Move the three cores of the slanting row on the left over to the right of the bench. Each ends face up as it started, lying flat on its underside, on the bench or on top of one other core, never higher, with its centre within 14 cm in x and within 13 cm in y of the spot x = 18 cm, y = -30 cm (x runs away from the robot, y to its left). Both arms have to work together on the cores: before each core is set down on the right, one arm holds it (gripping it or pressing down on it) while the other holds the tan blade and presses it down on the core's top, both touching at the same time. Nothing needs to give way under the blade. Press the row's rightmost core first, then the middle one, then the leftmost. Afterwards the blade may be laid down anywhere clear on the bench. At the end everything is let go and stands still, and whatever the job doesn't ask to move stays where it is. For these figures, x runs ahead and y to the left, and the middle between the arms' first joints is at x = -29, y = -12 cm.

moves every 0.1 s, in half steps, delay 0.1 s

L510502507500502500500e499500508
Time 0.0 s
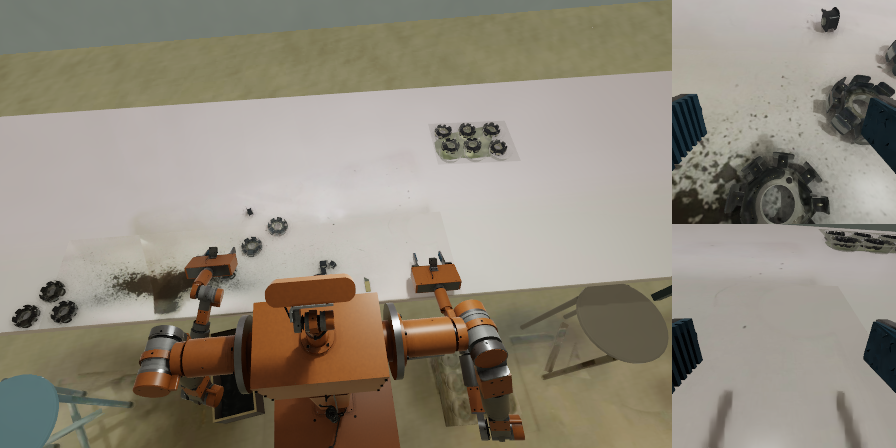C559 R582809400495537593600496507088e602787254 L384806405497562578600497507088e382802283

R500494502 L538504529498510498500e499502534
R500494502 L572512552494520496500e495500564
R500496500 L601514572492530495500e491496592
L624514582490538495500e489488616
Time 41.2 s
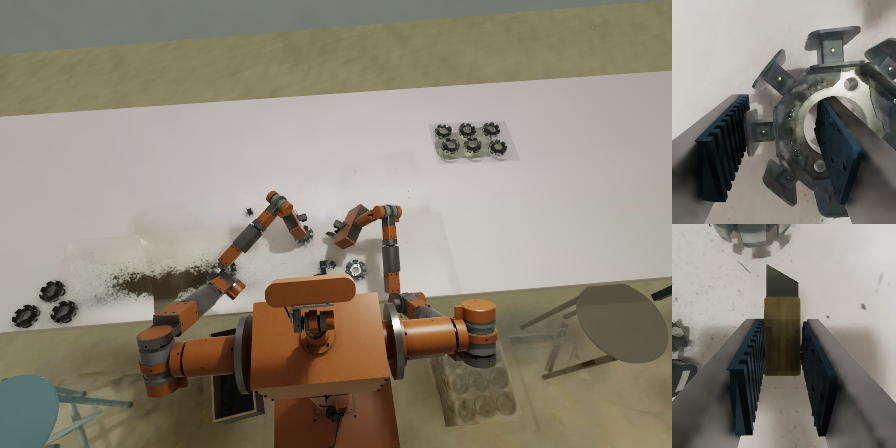C559 R500811422451585518539503592019e550788343 L458819434523597511545499410035e400767364

R694510457501514490490e605538460
R623504467503510492490e568522471
R549504488500504496490e527508488
R508500499
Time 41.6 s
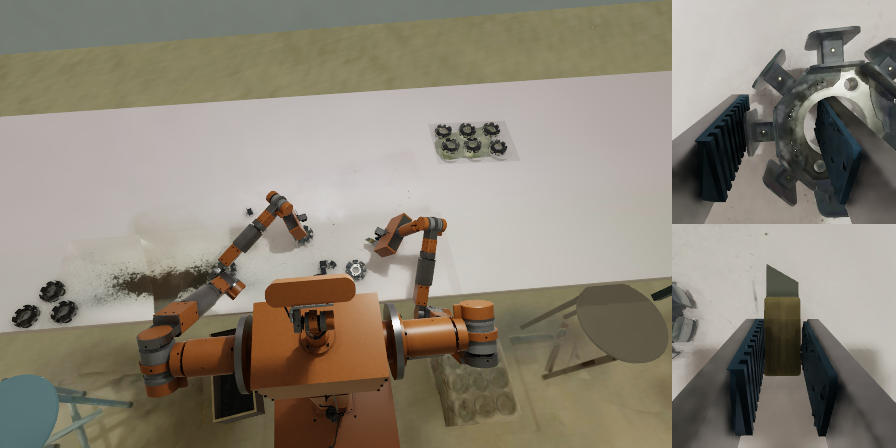C559 R534813415457587523548501588019e568795337 L458819434523597511545499410035e400767364

R500500500
hold
hold
L525506492e518502497
L588516475498492502490e563504493
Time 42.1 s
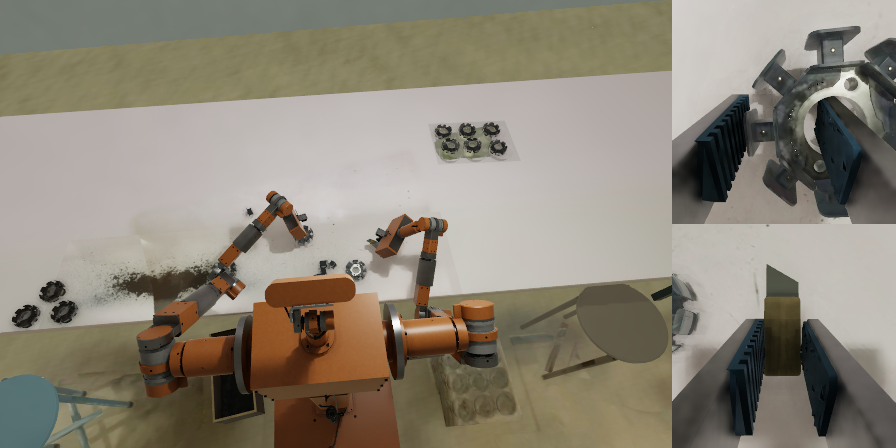C559 R535813415457588522548501588019e569796336 L459819434523597511545499411035e403767363

L654518454498484502490e610498484
L685510440500484500490e630494476
L673498441502488498490e618488473
L620490455500494496490e582488480
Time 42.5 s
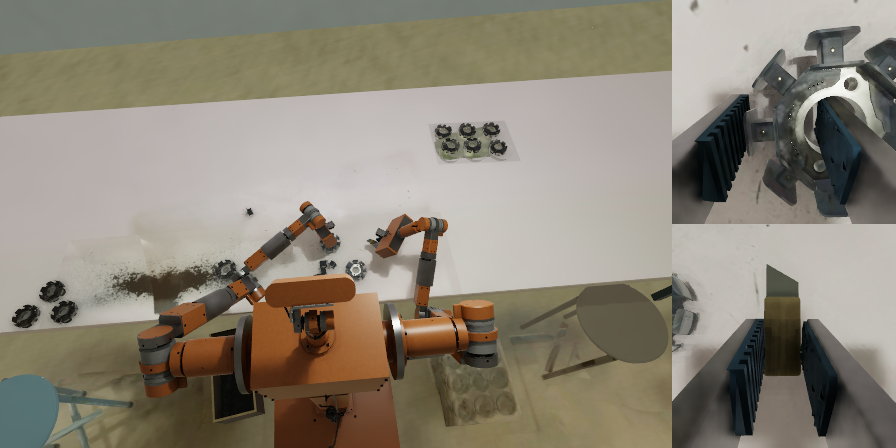C559 R535813415457588522548501588019e569796336 L490822425520597513555499416035e421767360

L546494479e531496490
L508498497
hold
hold
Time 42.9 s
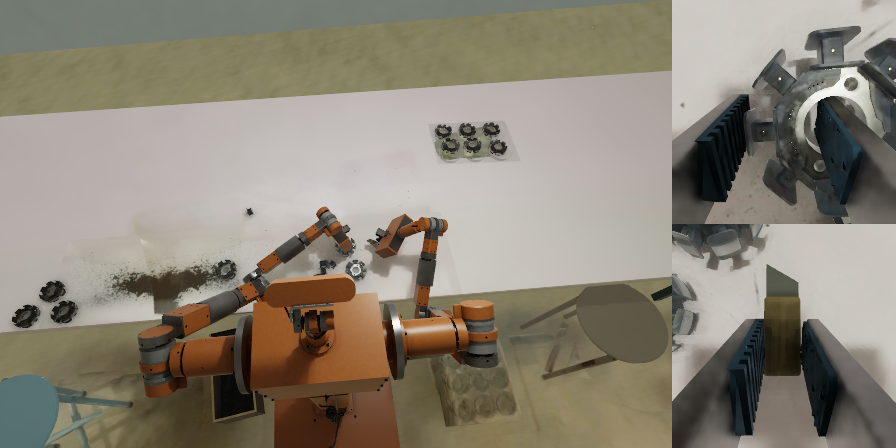C559 R535813415457588522548501588019e569796336 L501821421522597513556499417035e430765358

hold
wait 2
L500508500
L500518500
L500518500
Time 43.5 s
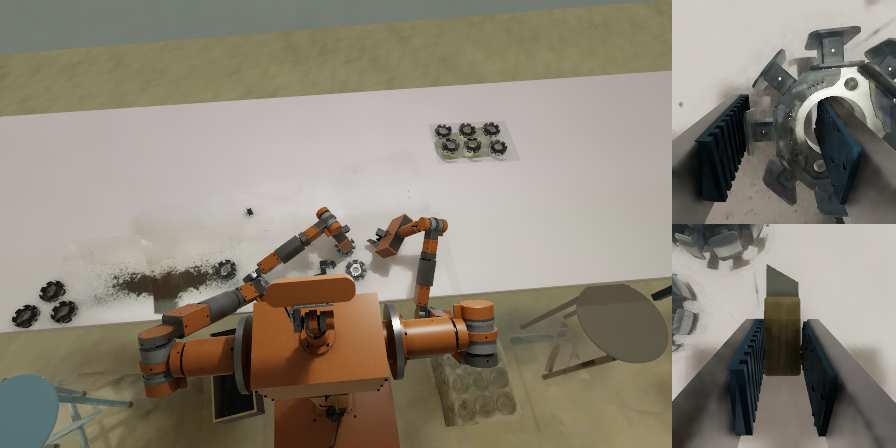C559 R535813415457588522548501588019e569796336 L501822421522597514556499417035e430766358

L500514500
L500510500
L500508500
L498510500
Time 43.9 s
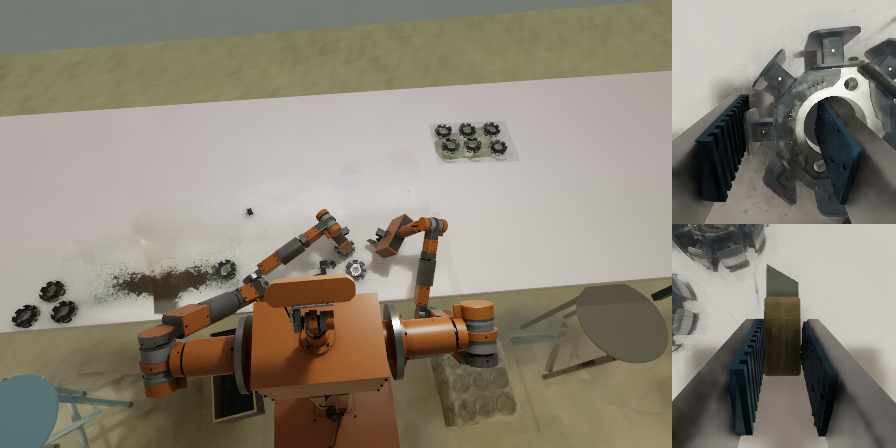C559 R535813415457588522548501588019e569796336 L500826421521597513557499418035e430766357

L498510498
L500506498500500500514
L500502500500500500513
L500500500500500500510
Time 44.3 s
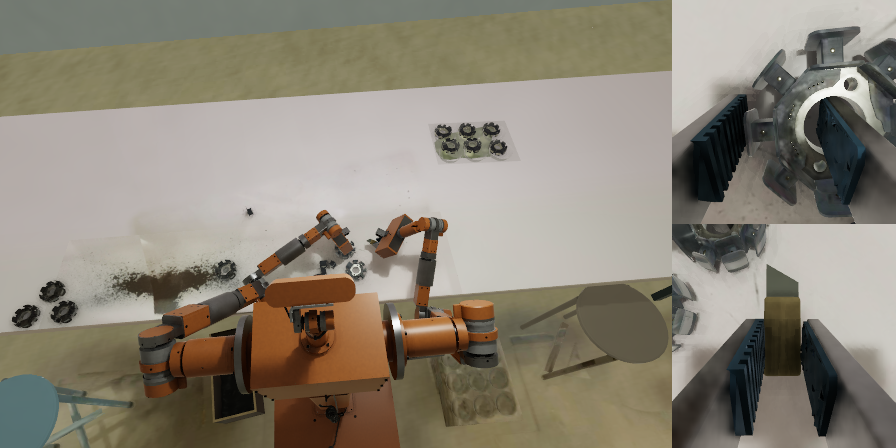C559 R535813415457588522548501588019e569796336 L501826421522597513557499418048e430767357

hold
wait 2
L500490500
L500480500
L500478500
